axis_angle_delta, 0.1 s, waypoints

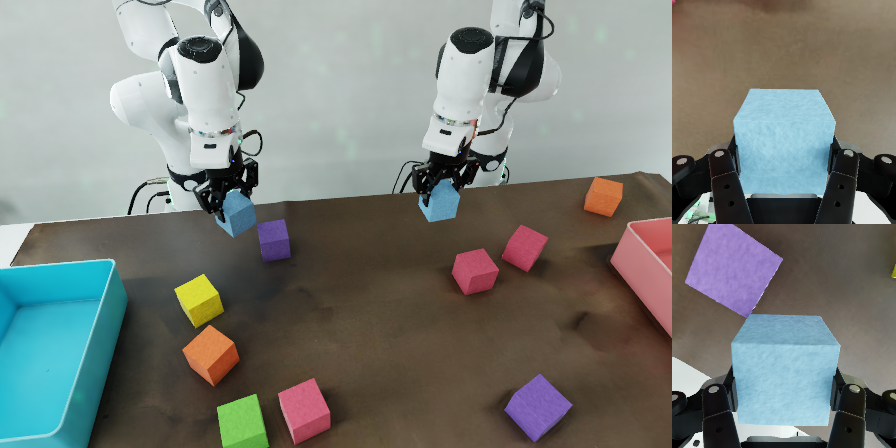R 270 -271 116, 0 0 -100, 64 -77 0, 61. L 289 170 118, 2 1 -100, 14 -99 -1, 61. Camera 963 -139 728, -71 9 -70, 12 99 0

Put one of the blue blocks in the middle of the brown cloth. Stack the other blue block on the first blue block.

right position: 0.1 0.0 0.0; rotation: 0.99 0.13 0.04 0.5; gripper: 2.2
left position: -0.8 -0.1 0.9; rotation: -0.31 0.33 -0.89 1.6; gripper: 2.1
